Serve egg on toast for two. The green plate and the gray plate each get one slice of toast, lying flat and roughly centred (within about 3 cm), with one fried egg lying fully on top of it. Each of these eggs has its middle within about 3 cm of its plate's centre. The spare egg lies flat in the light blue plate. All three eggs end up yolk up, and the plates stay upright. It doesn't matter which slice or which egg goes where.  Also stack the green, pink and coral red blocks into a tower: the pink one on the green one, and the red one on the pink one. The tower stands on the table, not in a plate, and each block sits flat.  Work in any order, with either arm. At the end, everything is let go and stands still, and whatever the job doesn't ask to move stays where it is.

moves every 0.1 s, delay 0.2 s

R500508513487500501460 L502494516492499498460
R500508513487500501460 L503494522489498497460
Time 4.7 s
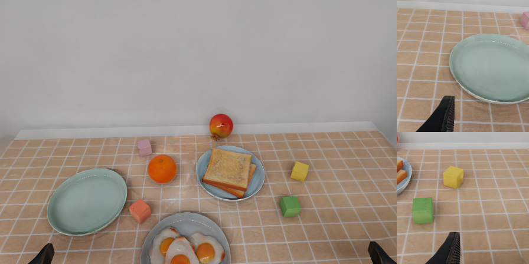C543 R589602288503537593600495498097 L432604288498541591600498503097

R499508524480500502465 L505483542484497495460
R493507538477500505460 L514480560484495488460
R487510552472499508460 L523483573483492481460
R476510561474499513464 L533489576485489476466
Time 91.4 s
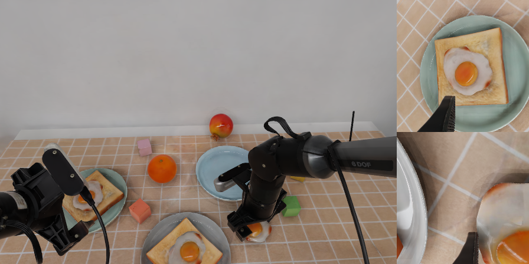C543 R536632318498600498583503556070 L446604311510581558564539434096

R488487555504497503500
R488493558504497503500
R489498554504497503500
R490501549504497503500
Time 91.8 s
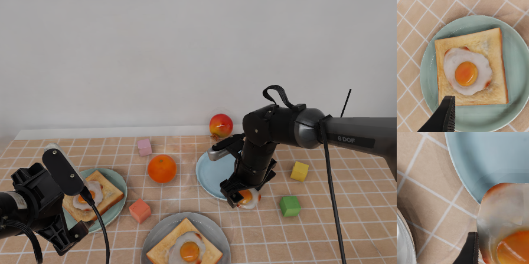C543 R532627336494600503581503559070 L446604311510581558564539434096

R492502535503497502500
R495500524502498501500
R498498512
R499496505
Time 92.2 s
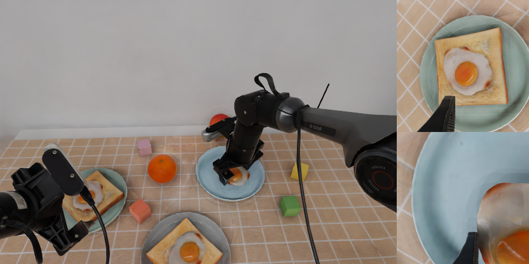C543 R529629349492599507579502561070 L446604311510581558564539434096

R500496502
R500496502
R500496502
R500496501
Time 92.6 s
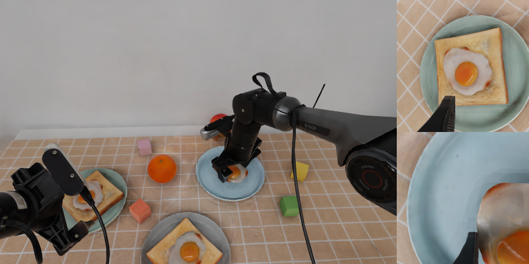C543 R528630350492599507579502562070 L446604311510581558564539434096

R501495501
R500496501
R501496501
R501496501
R501495501
R501495501
R501496501
R501496501
R500496501
R500495501
R501495501
R501496501
R500496501
R500495501
R501496501
R501496501
R500495501
R501496501
R501496501
R500498502
R500501503
R500502503
R499503504
R499503505
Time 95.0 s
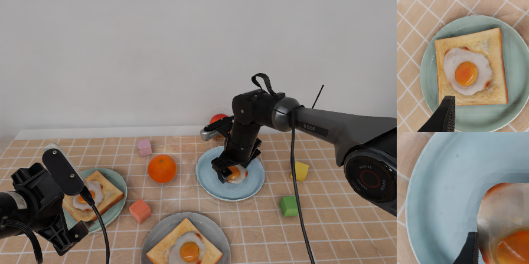C543 R528631350492600506579503562070 L446604311510581558564539434096

R499501506
R499502505
R498503505502501502500
R498502505502501502500
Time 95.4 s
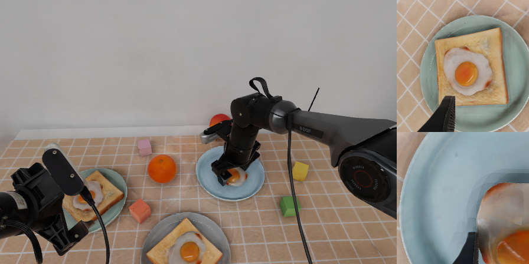C543 R528633350493600504579503562070 L446604311510581558564539434096

R499504504
R500506502
R501505502
R501506501
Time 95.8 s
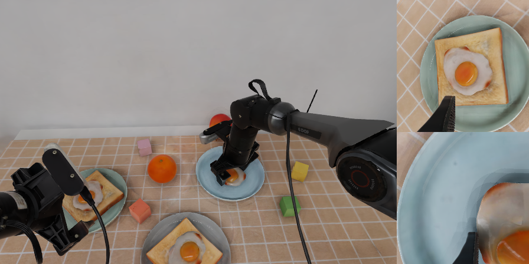C543 R528635351492599506579503561070 L446604311510581558564539434096

R501507501
R501508501
R500500500
R500500500
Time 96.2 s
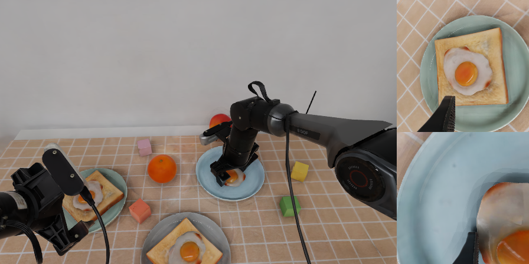C543 R528635351491599506579503561070 L446604311510581558564539434096

hold
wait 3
R500500500500500500514
R500500500500500500513
R500500500500500500507
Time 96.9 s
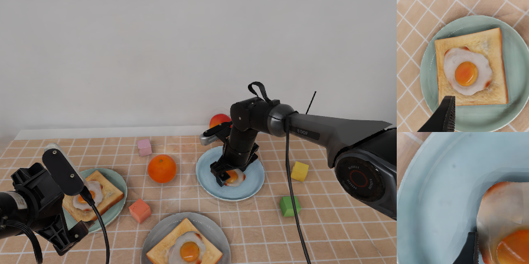C543 R528636351491599506579503561075 L446604311510581558564539434096

hold
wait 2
R506488499501502500500 L506505526494503499495
R512476498501504501500 L513510552489506498495
R529469496504509502506 L518513572486511496492
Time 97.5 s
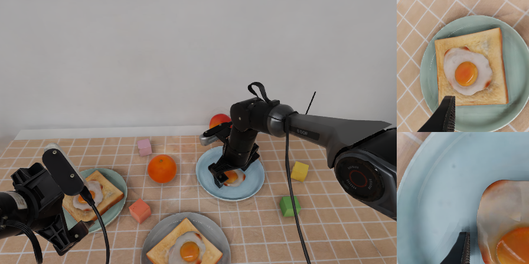C543 R528636351492599506579503561082 L446604312511581558564539434094

R543465495507514503506 L520515576485513494492
R559468493509520504508 L521516575487516491492
R568471493512524505505 L522516574488517489492
R573472493513526505506 L522517573491519487492
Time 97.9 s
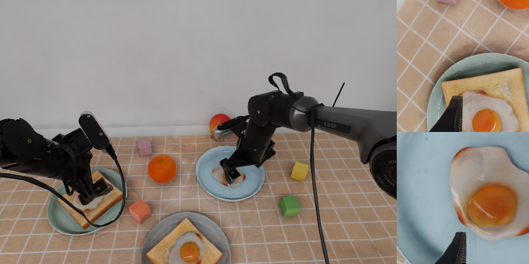C543 R540627348490599512586502551090 L452610338522588543557524421083

R575472493514526504500 L522518572493521485492
R576472493514525503500 L520521563495520485492
R577472493514525502500 L519523554497519485492
R577473492514525501500 L515519535498514489492
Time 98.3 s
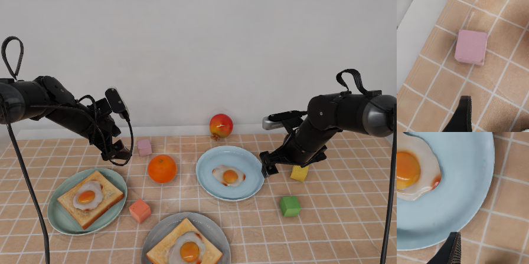C543 R564619344491596527597502524096 L457616365542586531543511410071

R577473491515525501500 L512514522498511491494
R571475491514522500500 L508506509498507495500
R565476492512520500500 L505501502499504497500
R546482495509514500500 L503500498499502498500
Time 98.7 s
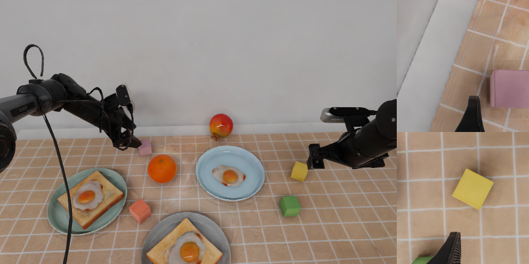C543 R590611340500591542600502496096 L461623375553581524533507406063

R532486497507510500500 L502499498
R515491499505505499500 L502500498
R507494500503502499500 L502500498
R502495501 L502500498
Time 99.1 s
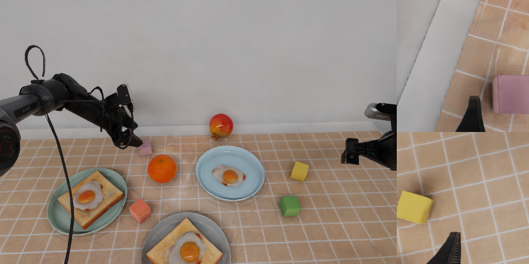C543 R602607338506587548598503482096 L461622375554581524533507406063

R502495500 L502500498
R502495500 L502500498
R502495500 L502500498
R501495501 L502500498
R501496500 L501500498
